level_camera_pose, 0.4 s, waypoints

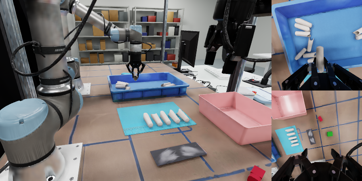R 204 98 384, -7 100 0, 1 0 -100, 87. L 0 315 1040, 0 100 0, 100 0 8, 29. Camera 448, 0 37 93, 100 -1 0
R551525346493600500501500400087 L500579510500600500600500508029

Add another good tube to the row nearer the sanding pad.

L505579498500600500593500464000
